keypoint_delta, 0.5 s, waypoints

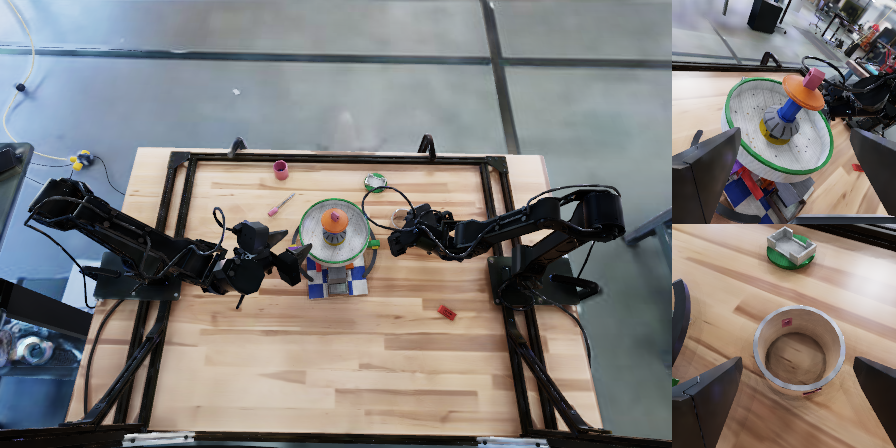R 200 982 453, -32 70 63, 90 2 44, 78. L -83 808 336, 72 35 60, 69 -45 -57, 79. Camera 1024, 1 91 42, 100 -1 0

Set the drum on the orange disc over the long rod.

R490520517498500498505499503 L500500500503498497497502503
